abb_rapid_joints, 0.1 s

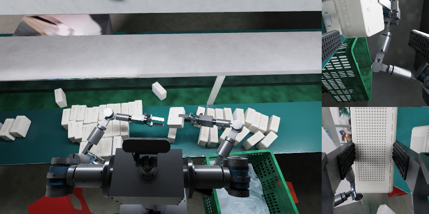R joints 114 -83 -60 -89 69 109 16, 450 -189 226, 31 89 -34, -7 -33 -94, 46. L joints -106 -90 118 -89 -90 69 -8, 404 -71 238, -11 -99 -4, -13 -2 99, 92. Camera -185 -38 1352, 54 -1 -84, 1 -100 2
T_ROB_R: MoveAbsJ [113.9,-83.2,-60.4,-88.9,69.3,109.2,15.7], vmax, fine, tool0;
T_ROB_R: g_MoveTo 46.0;
T_ROB_L: MoveAbsJ [-105.8,-90.0,117.9,-89.3,-89.5,68.6,-7.8], vmax, fine, tool0;
T_ROB_L: g_MoveTo 91.6;

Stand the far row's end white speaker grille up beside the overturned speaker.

T_ROB_R: MoveAbsJ [117.4,-80.9,-64.9,-94.7,64.0,112.3,21.8], vmax, fine, tool0;
T_ROB_R: g_MoveTo 0.5;
T_ROB_L: MoveAbsJ [-109.8,-89.8,118.1,-87.5,-89.0,70.7,-4.4], vmax, fine, tool0;
T_ROB_L: g_MoveTo 93.2;
